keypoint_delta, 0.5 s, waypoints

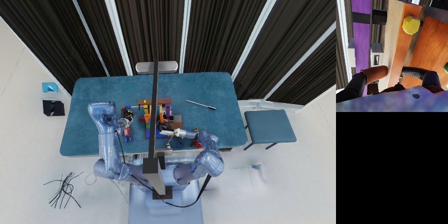R -52 1130 550, -30 -17 94, -95 17 -27, 18, tips 4 104 103, -8 122 133, -13 79 74, -29 85 66, -47 88 59. L -305 1032 601, -22 -28 93, -6 96 27, 18, tips -4 105 105, 14 126 134, 23 76 91, 36 82 75, 55 87 71. Camera 1265, -1 88 48, 100 1 0

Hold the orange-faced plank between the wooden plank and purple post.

R500502495484499495517493504t500500501i500499500r500500500l500500500 L500500500500482495498517504t500500501i500500500r500500500
